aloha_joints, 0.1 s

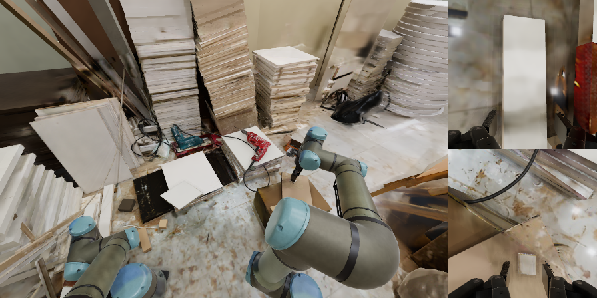R joints 65 -88 105 -107 -90 -257, 497 -384 222, 0 0 -100, 80 -60 0, 43. L joints 116 -111 157 -133 -77 5, 96 571 28, -15 19 -97, -36 90 24, 71. Camera -73 -12 987, 70 2 -71, 5 -100 2
[2.033, -1.938, 2.741, -2.329, -1.337, 0.081, 0.81, 1.142, -1.540, 1.832, -1.859, -1.569, -4.491, 0.50]

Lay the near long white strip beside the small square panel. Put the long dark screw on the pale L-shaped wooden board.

[2.043, -1.902, 2.759, -2.387, -1.353, 0.092, 0.81, 1.204, -1.620, 1.858, -1.808, -1.571, -4.351, 0.50]
